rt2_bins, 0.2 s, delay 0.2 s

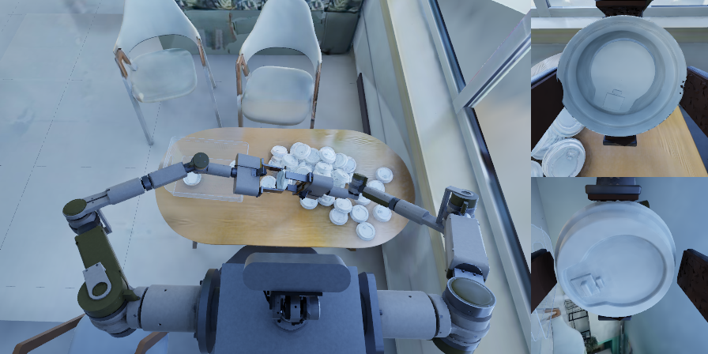R 450 -9 261, 4 94 35, -1 -35 94, 84. L 449 7 265, 0 -94 -34, -100 0 0, 79. Camera -18 35 1268, 43 2 -90, 3 -100 -1

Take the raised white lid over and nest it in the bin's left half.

0 128 126 127 128 129 128 0 128 131 129 128 128 128 137
